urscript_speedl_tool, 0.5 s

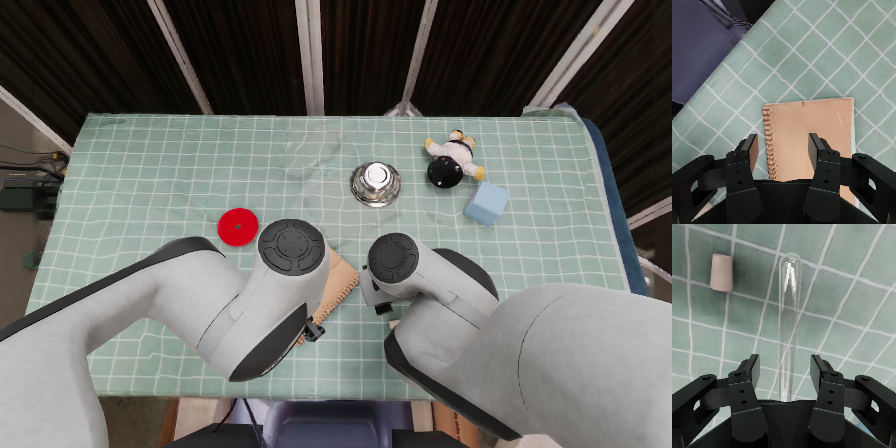R 182 764 159, 33 94 8, -26 1 97, 46. L -78 681 87, -10 99 -9, -67 0 74, 46. Camera 826, 0 93 37, 100 0 0

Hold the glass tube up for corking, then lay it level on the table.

speedl(in_tool([0.001, 0.000, 0.038, 0.00, 0.00, 0.00]), a=5) # right
rq_move(116) # right
speedl(in_tool([0.000, 0.000, 0.000, 0.00, 0.00, 0.00]), a=5) # left
rq_move(117) # left
